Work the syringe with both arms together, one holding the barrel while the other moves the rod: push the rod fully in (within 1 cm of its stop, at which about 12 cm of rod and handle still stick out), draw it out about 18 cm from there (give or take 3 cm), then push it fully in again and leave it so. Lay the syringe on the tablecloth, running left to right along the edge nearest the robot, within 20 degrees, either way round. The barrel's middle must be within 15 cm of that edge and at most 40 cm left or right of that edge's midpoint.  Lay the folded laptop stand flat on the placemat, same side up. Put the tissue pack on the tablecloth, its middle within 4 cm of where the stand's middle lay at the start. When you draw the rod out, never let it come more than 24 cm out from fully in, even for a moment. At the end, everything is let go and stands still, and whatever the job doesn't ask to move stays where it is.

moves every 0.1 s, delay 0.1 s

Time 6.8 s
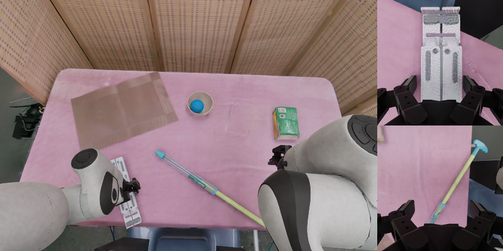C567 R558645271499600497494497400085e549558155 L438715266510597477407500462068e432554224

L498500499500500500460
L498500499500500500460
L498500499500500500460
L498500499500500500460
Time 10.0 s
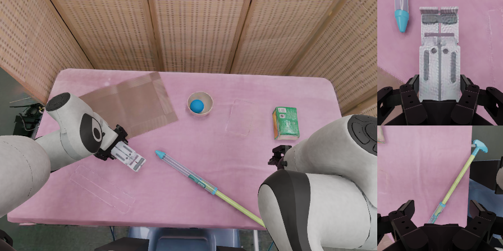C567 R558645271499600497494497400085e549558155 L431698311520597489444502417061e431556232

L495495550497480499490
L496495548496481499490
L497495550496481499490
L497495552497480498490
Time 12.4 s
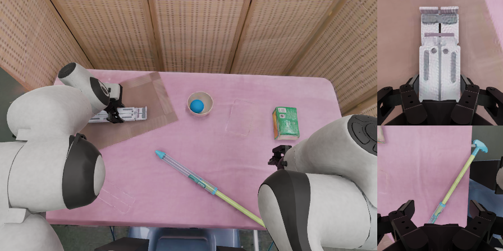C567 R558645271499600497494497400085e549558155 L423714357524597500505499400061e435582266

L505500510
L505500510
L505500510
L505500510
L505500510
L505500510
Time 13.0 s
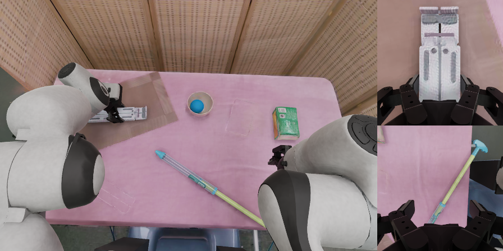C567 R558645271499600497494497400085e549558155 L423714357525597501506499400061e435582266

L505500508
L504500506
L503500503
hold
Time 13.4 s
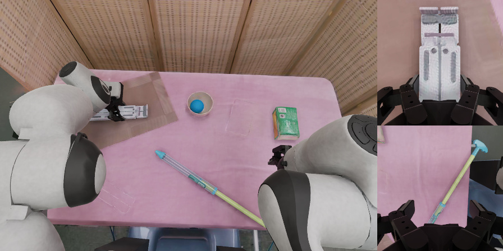C567 R558645271499600497494497400085e549558155 L424714359525597502505501400061e435583267

hold
hold
hold
L500498499499500500524
L500496500499500500524
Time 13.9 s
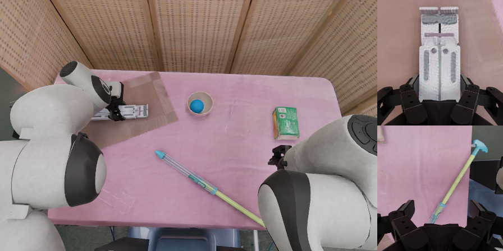C567 R558645271499600497494497400085e549558155 L425714360525597502505501400061e435584267

L500496500499500500524
L500495500499500500518
L499479499499500500509
L499463498
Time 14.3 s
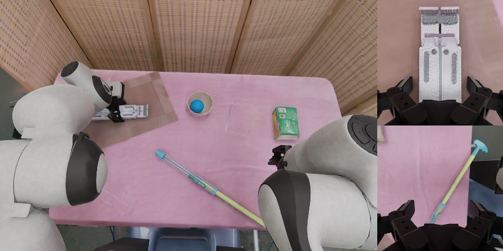C567 R558645271499600497494497400085e549558155 L425715360525597502505501400085e435584267

L509444487499502501500
L519429474499504502500
L535435454499508504500
L549448436499510505500
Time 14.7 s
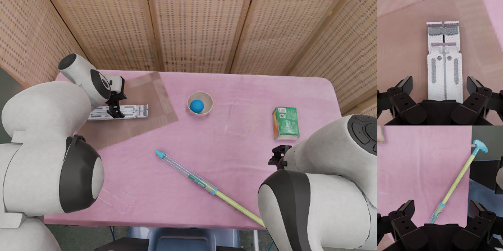C567 R558645271499600497494497400085e549558155 L428705362524597503501503400085e436579263

L558463423498512506500
L559473419499513507500
L557478419500513507500
L555478421501513507500
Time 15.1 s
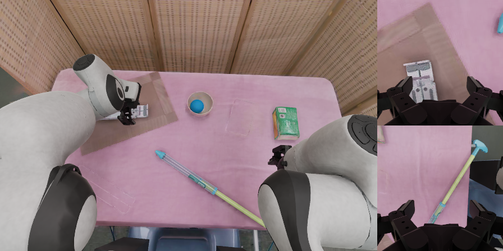C567 R558645271499600497494497400085e549558155 L446696346520598500487502401085e440567250

L553477422501513507500
L553477424502513507500
L552477425502513506500
L552477426503513506500
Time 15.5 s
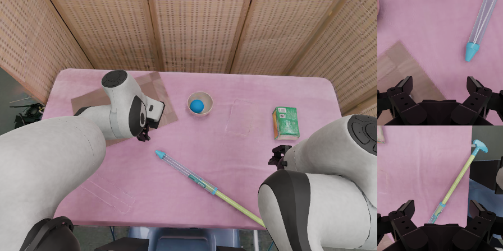C567 R558645271499600497494497400085e549558155 L465692328513599498471501404085e442560237

L551478426503513506500
L550479427503513506500
L550480429503513506500
L549481430503513506500
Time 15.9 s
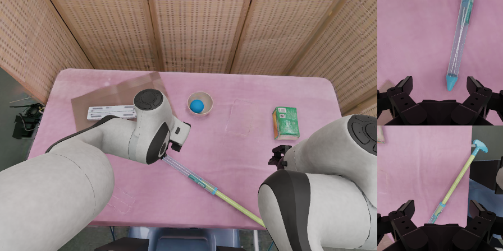C567 R558645271499600497494497400085e549558155 L484688309507600498457501410085e441555225

L539483439502511505500
L529485447502509505500
L513488461501506504500
L502490471501504504500
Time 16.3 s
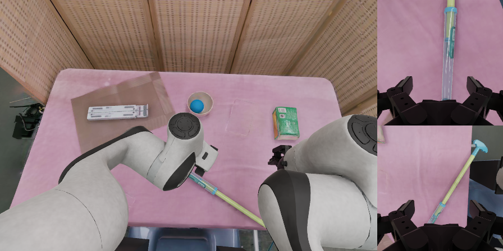C567 R558645271499600497494497400085e549558155 L501685293504600500445502416085e441553218

L492492480500501504500
L487493485500500504500
L485494487500499503500
L486494488500499503500
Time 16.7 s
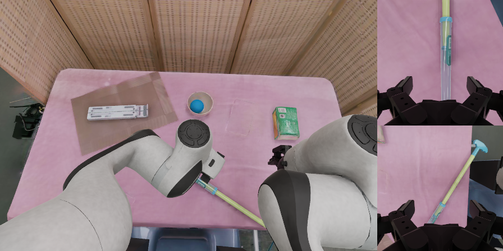C567 R558645271499600497494497400085e549558155 L503684290503600500443501418085e440553217

L486494488
L486494488
L488494489
L492494492
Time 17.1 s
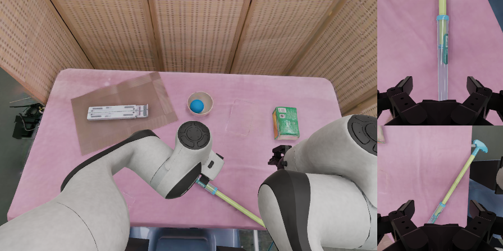C567 R558645271499600497494497400085e549558155 L501684289501600500443500418085e439553216

L495495496
L498498499
hold
L501502502
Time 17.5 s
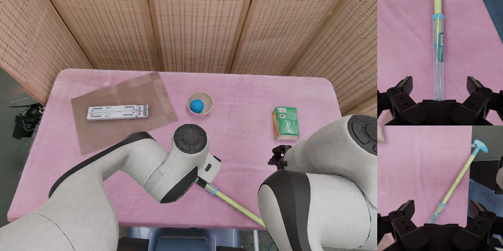C567 R558645271499600497494497400085e549558155 L499682287500600500443500418085e437552213

L502503502
L502502502
L502502502
L502502502
L501502502
L501502502
L501502502
L502502503
L502501503
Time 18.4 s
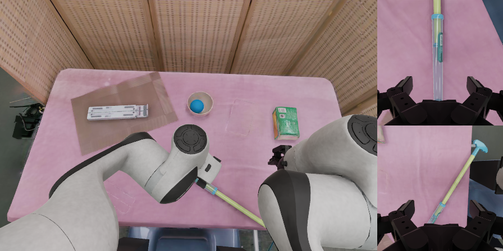C567 R558645271499600497494497400085e549558155 L499682287500600500443500418085e437552213

L502500503
L502500502
hold
hold
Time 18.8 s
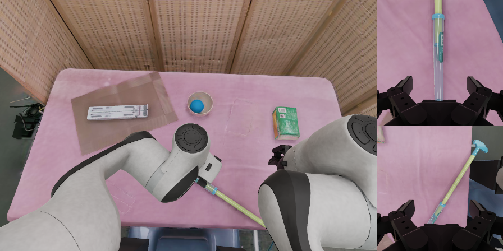C567 R558645271499600497494497400085e549558155 L500683287500600500443500418085e437552214

hold
hold
L496520503500500500475
L493540506500500500475
L489559509500500499478
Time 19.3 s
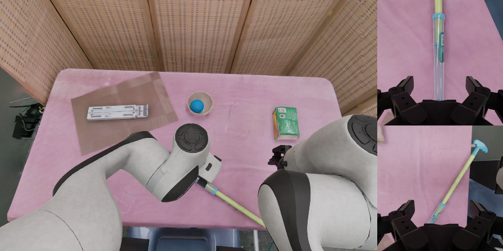C567 R558645271499600497494497400085e549558155 L500684288500600500443500418078e439553215

L486571509500500499487
L487568508
L490559506
L494546505
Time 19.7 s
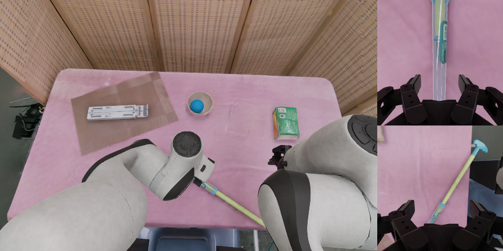C567 R558645271499600497494497400085e549558155 L496702290499600500444500417060e448557225

L499535504
L502522504
L503513504
L503506504
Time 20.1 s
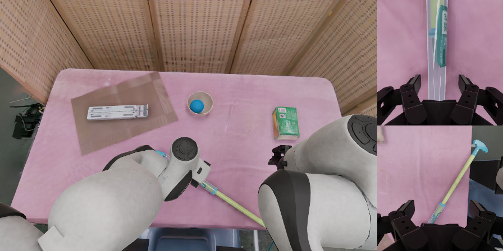C567 R558645271499600497494497400085e549558155 L495713290498600500444499417060e454561232

L503502503
L502500503
L502499502
L502500502500501498460
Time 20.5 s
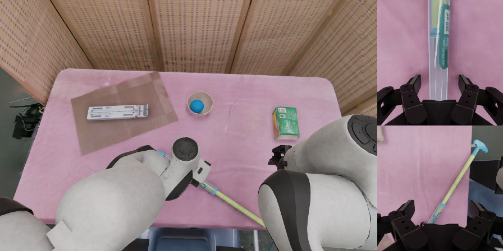C567 R558645271499600497494497400085e549558155 L495714291498600500444499417060e455562234

L502500501500501498460
L501500501500501498460
L500500501500500499460
L499500500500500499462
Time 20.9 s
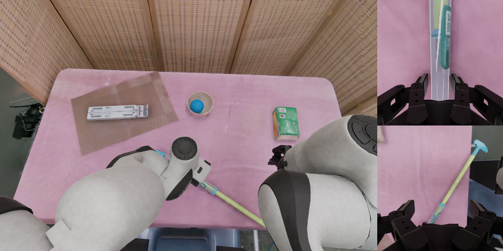C567 R558645271499600497494497400085e549558155 L496714291500600500444500417033e455562234

L500501499500500500472
L500501499500500500473
L500501499500500500473
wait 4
R514506501500500501500 L500491499
R529511502500500503500 L500481499
R552520503501499505500 L508469496500497500490
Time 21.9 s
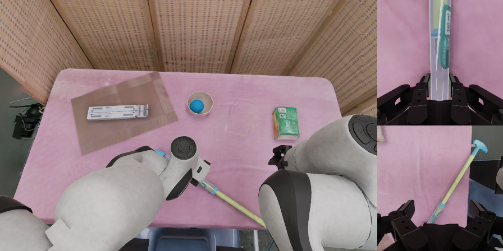C567 R558645271498600497493497400085e550558156 L496714291500600500444500417027e455562234

R571528504501499506500 L517458493500493500490
R581534504501498506500 L534460486500486501490
R583537504500498506500 L548467480500480501490
R582537506500497506500 L557477476499476502490
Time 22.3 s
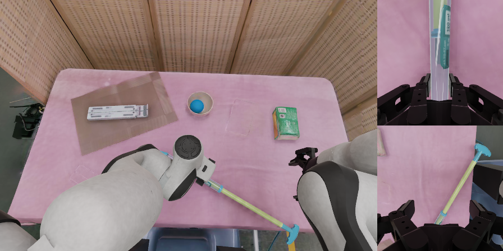C567 R577651271491600499493499400085e552556161 L502708290502600501450502413027e454560230

R582536507500497506500 L560485475499474502490
R584534510499497505500 L560490477499473503490
R585533511499497505500 L560494481499472503490
R585534512499497506500 L551497487499476503490
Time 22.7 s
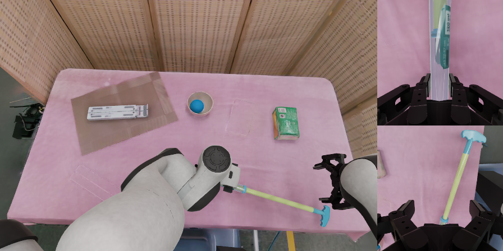C567 R598659270484599501494500400085e556553171 L518704282503600501470502405027e457560226

R584534513499498507500 L543498491499479503490
R586535513499498507500 L529498496500484504490
R587536513499498506500 L520497500500488504490
R577533512498497506500 L510495502500492504490
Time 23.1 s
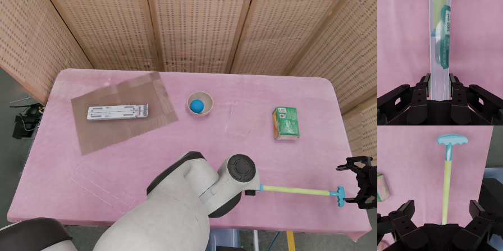C567 R624669271476597503494501400085e565552193 L533705276503600500492500400027e463563226

R565530510498497505500 L504494504500495503490
R547523510498497504500 L500493505500497503490
R533516509498497504500 L499493504500498503490
R519509507499498503500 L498492504500498503490
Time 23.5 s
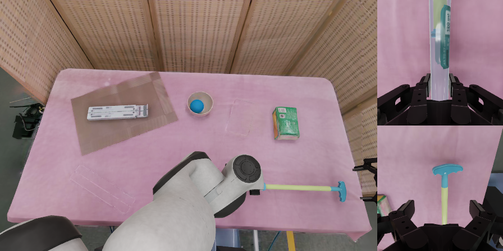C567 R641676272473596502495501400085e571556212 L536705276503600500495500400027e465564226

R510504506500498503500 L498492504500498503490
R505501504 L499493504501498503490
R502500502 L499494503
R502500502 L499496500
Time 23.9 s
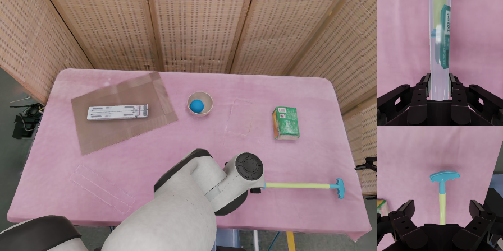C567 R646678273472596500496499400085e574559218 L535704277501600500497500400027e465564226

R501501501 L499497498
R502501501 L499498498
R502502501 L499498498
L498498499
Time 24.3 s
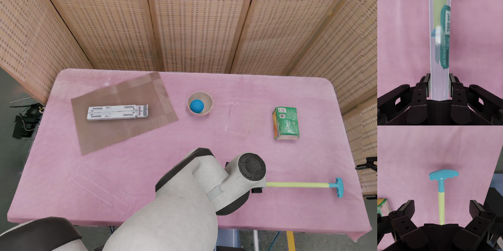C567 R646678273470595501497500400085e574559219 L536704277500600500498500400027e465564226

L498498500
L498498499
L498499499
L498499499
